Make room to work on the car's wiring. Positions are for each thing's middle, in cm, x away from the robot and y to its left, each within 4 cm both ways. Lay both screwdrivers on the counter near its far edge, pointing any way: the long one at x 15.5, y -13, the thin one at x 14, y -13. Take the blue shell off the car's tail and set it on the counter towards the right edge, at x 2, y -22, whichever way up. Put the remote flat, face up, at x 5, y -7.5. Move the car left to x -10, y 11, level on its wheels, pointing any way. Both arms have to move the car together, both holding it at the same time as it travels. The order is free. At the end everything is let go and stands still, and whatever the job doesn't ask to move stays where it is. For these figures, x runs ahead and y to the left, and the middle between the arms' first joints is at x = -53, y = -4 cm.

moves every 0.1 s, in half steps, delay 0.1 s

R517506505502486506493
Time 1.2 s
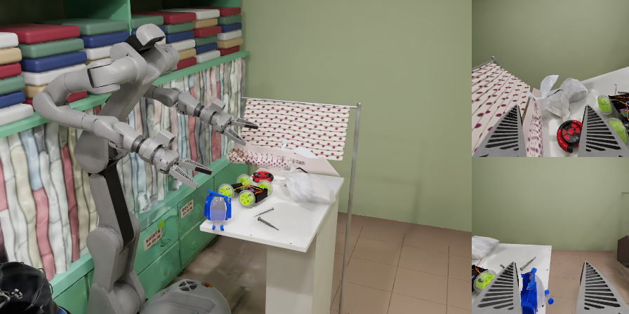C519 R477660634588537471469499405119e332613700 L520658753588535467457530415119e374603824

R535512509504472511492
R550508514503466514487
R556506514501464515492
R562508514500466517486
R569510514500468517489
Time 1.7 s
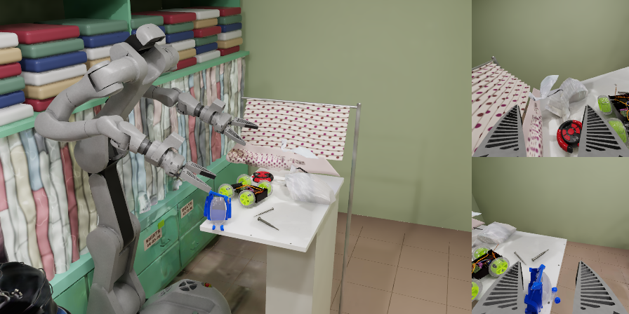C519 R486666637586552497497500400097e343633679 L520658753588535467457530415119e374603824

R572510513498472520480
R575510508495478521486
R561502504495484515495
R561502500495494515482e595486354
R567514509496500520482e609450320
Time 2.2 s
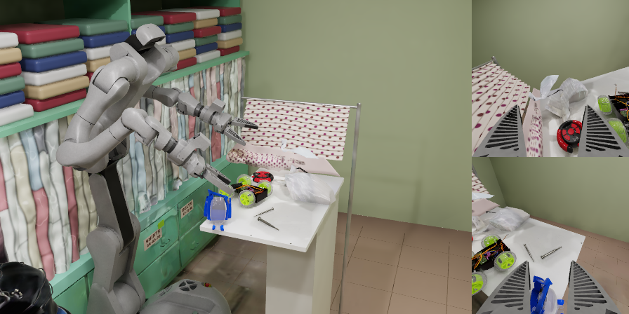C519 R501670642576564512514502401065e370648647 L520658753588535467457530415119e374603824

R573524502493502530493e636430306
R581530495492512537487e675424320
R590530484489522542486e698410332
R575524467487526541494e676402350
R571530448486538545490e664328316
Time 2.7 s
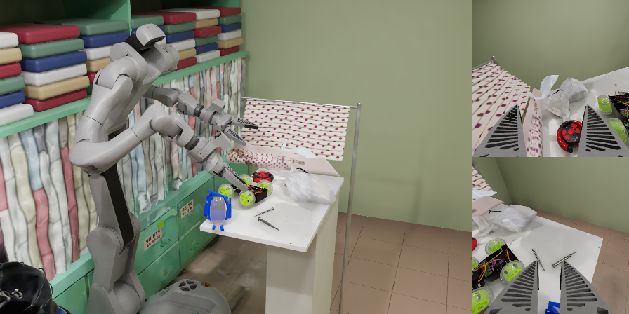C519 R514675653568572515515506401042e390640626 L520658753588535467457530415119e374603824

R569536429485550548489e671252303
R559544390484566546492e670210326
R536540354482568540500e625244365
R516538321481568536500e584276394
R507530301480566528500e551308416
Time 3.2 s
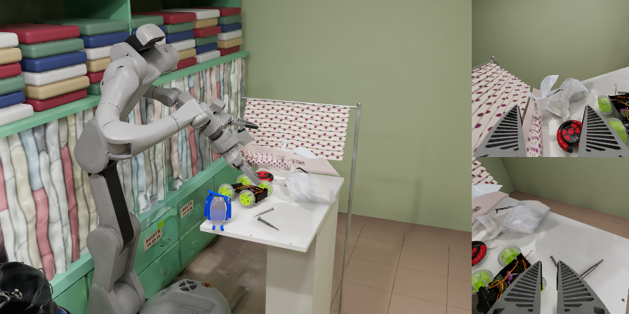C519 R524680669556581514513508401029e412620607 L520658753588535467457530415119e374603824

R506510310481560519500e524346436
R510490342486546509500e509386459
R537484398492542507500e550392478
R552492461498538507500
R567488491499536503500
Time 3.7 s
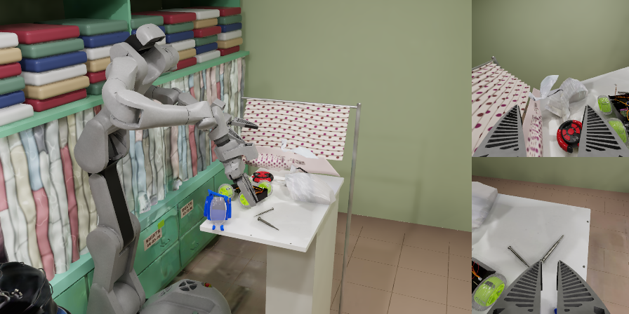C519 R522689646541591491477501403029e424596599 L520658753588535467457530415119e374603824

R554496496499534504500e600422526
R545500501501534504500
R530514502504534505500
R513526500505532507500
R506516500501520504500e538476523
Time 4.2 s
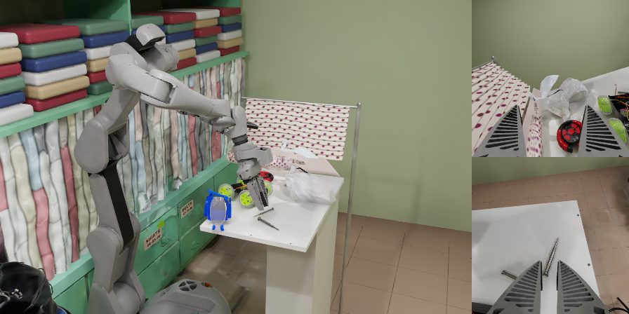C519 R529694645530594483448501415029e443584605 L520658753588535467457530415119e374603824

R504514499501518504500e533478520
R513508500503522503500
R508514499503520503500
R501512502501512504500
R496512501501512504500e520484514
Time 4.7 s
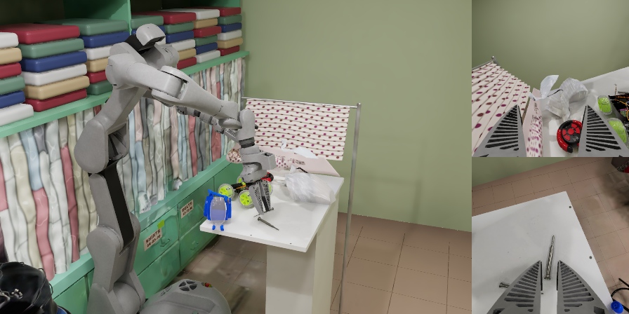C519 R529697645524595480435500424029e449583609 L520658753588535467457530415119e374603824

R498512501503514503500e520480514
R510502499502512499500
R508506499503514501500
R502512499503514503500
R498510501503510501500
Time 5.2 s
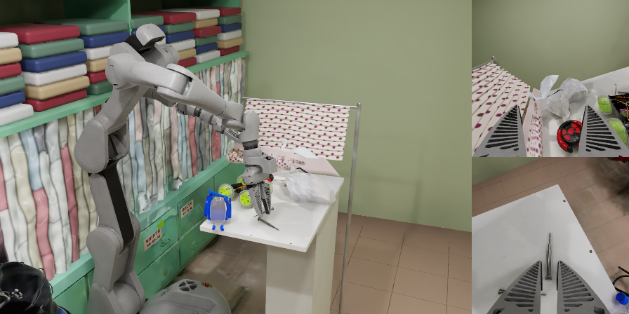C519 R530700645519596480426501432029e452582612 L520658753588535467457530415119e374603824

R496506501
hold
hold
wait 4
R504508499
R506514498
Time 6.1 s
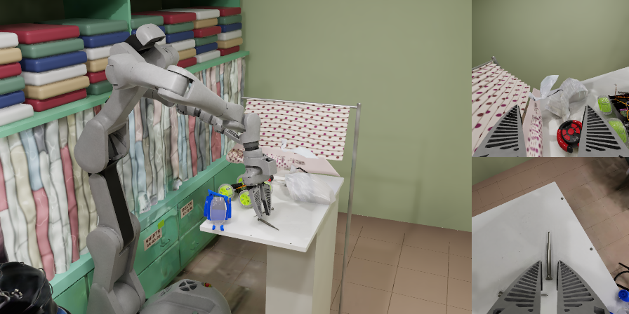C519 R529701645519596480425501434029e453583613 L520658753588535467457530415119e374603824

R506516498
R506516500
R504514499
R504512499
R503512497
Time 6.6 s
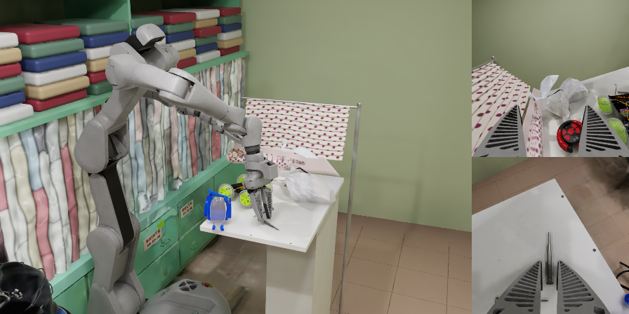C519 R530704645518596480424501435029e453585613 L520658753588535467457530415119e374603824

R503510497
R501508497498496501492
R501506497498496501492
R502506499
R501506497
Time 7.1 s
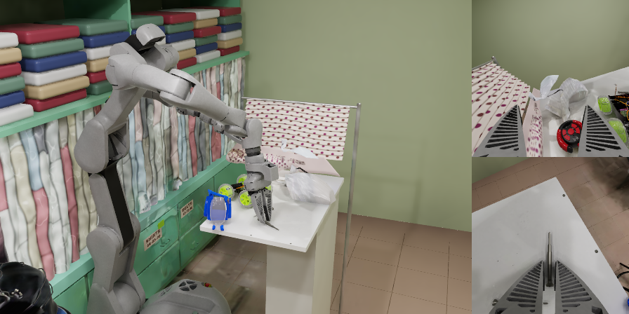C519 R531706644518596480425501434020e454586614 L520658753588535467457530415119e374603824

R501504497
R501504497
R501504497500500500480
R501502497500498500480
R502502499500498500493
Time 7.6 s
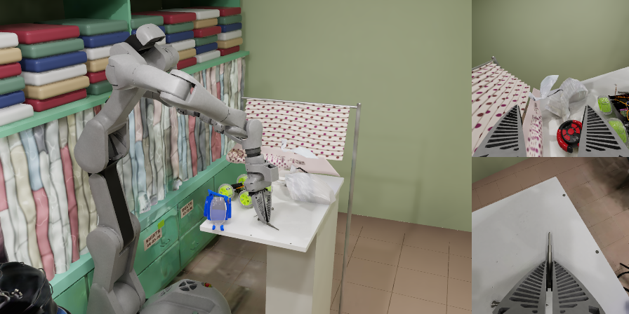C519 R531706644518596480425501434007e454586614 L520658753588535467457530415119e374603824

R500502500500500500493
R499502498500500500493
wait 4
R502482499
R504462499
R520458497499486498493
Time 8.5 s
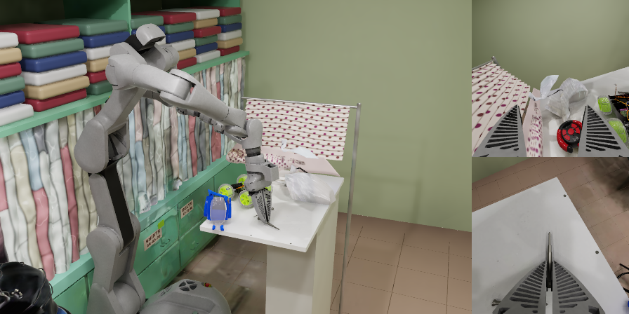C519 R531704644518596480426500433007e454585614 L520658753588535467457530415119e374603824

R537464498499472498493
R540476494499466498493
R542482494497464499493
R540488494497464499493
R541490496499464498493
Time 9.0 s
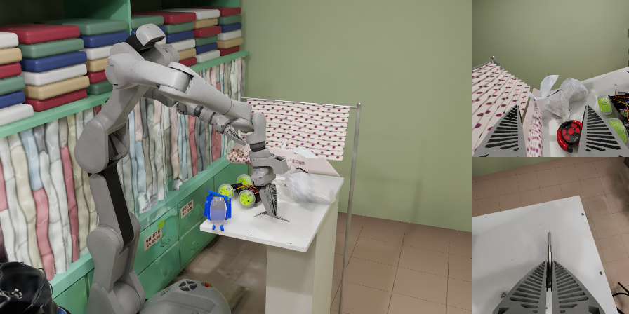C519 R540699644524596486448500414007e454581614 L520658753588535467457530415119e374603824

R539492495499464498493
R540492494499464498493
R539494495499464498493
R539496495497464499493
R539496495498464501493
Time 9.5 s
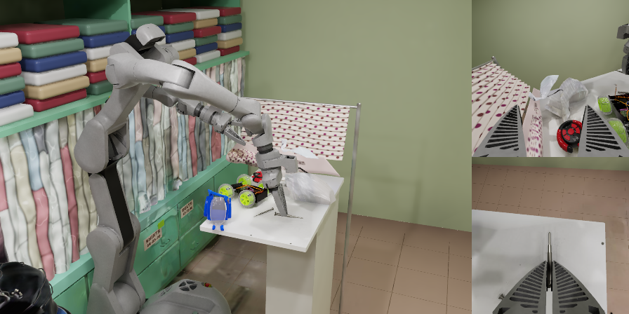C519 R549698643529596495479501402007e457579617 L520658753588535467457530415119e374603824

R539496497500464500493
R535500496500466500493
R533504497500466500493
R534506499499464498493
R534508499499464498493
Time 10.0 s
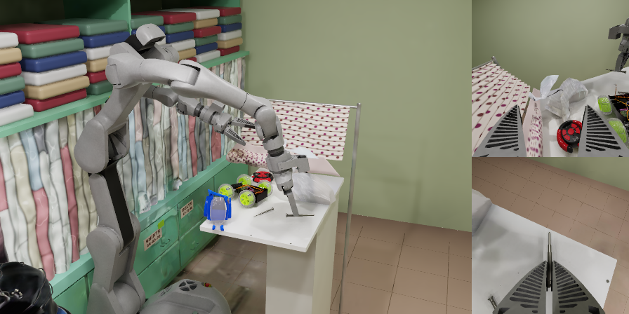C519 R559698642530595504513501401007e462581623 L520658753588535467457530415119e374603824

R530514500500468500493e521530535
R524516502500474500493e518534532
R515518505501478502493
R510514505500488500493
R508512504
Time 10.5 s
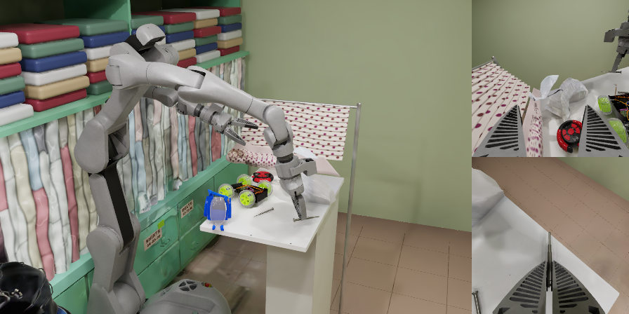C519 R564701642528595511534500406007e466586629 L520658753588535467457530415119e374603824

R504514501
R504512499
R503510501
R502508499
R504510499
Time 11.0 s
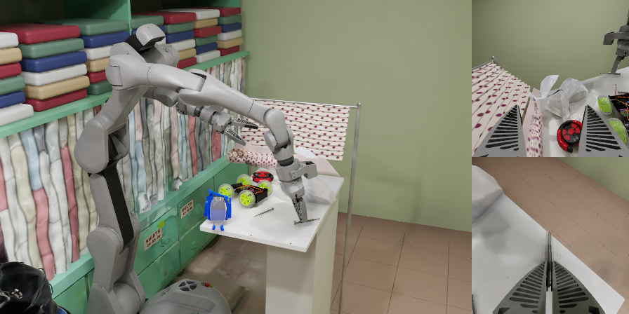C519 R564704642529595511534500406007e466589631 L520658753588535467457530415119e374603824

R502506499500498500514
R503502501500498500513
R504500499500500500511
hold
hold
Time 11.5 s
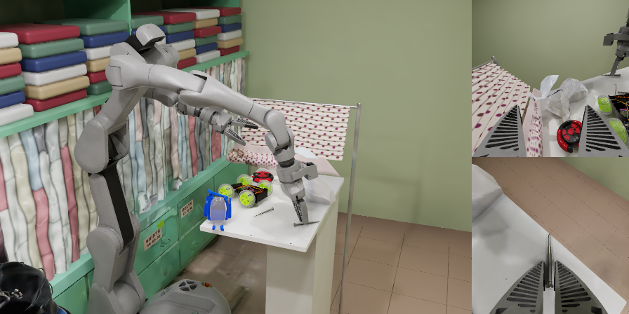C519 R565705642529595511535501406019e466589631 L520658753588535467457530415119e374603824

hold
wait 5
R489474500500498500500
R478446499500494500500
R467444509499490498500
R454460527499488498500
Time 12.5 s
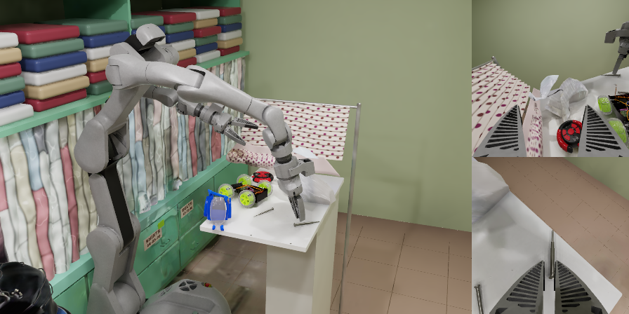C519 R559700643527596511539500408019e464583626 L520658753588535467457530415119e374603824

R452470534502488499500
R455482535502486499507
R452496540500486500507e475492471
R451502542500486500500e476502474
R445510543501486502500
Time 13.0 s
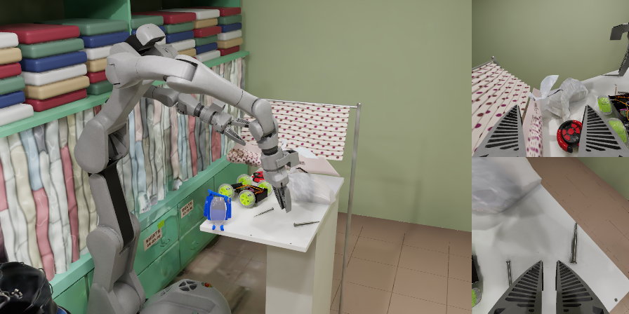C519 R546697653525596515551500414025e458575617 L520658753588535467457530415119e374603824

R448512539500486500500
R460504537499488498500
R473500526500492500500
R480498522500494500500
R483500517499494498500
